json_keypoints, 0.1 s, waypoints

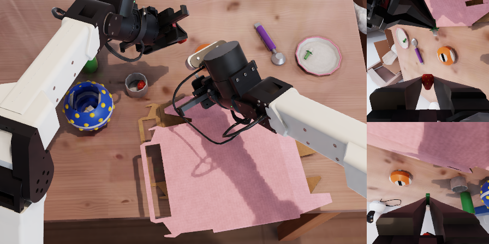R 405 -29 113, 56 32 -76, -50 86 -1, 6. L 478 14 167, 26 -67 -70, 6 73 -68, 18. Camera -2 29 885, 39 -2 -92, -4 -100 0
{"right": {"points": [337.4, -66.6, 204.5, 411.4, -39.6, 113.1, 398.5, -17.6, 112.7]}, "left": {"points": [446.7, 94.5, 250.4, 479.4, 28.2, 153.9, 477.2, 0.3, 180.0]}}

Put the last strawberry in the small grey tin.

{"right": {"points": [346.0, -97.2, 194.4, 418.7, -67.6, 103.0, 408.6, -50.4, 102.8]}, "left": {"points": [446.6, 97.4, 246.5, 479.3, 36.4, 147.2, 478.1, 12.0, 166.7]}}
